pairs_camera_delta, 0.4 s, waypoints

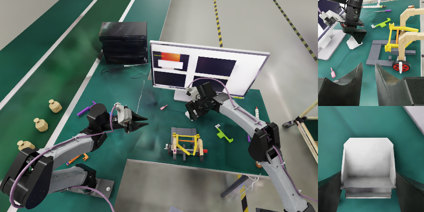R 209 45 1016, -33 16 93, 79 -49 36, 76. L -59 67 776, 98 -13 12, 17 90 -40, 19. Camera 869, 0 -61 -79

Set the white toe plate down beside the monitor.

R: position x=-5 y=+2 z=-2 rotation rx=-0.4 ry=-1.6 rz=-1.2 grip=-42 | L: position x=+0 y=+0 z=+0 rotation rx=+0.0 ry=+0.0 rz=+0.1 grip=-1
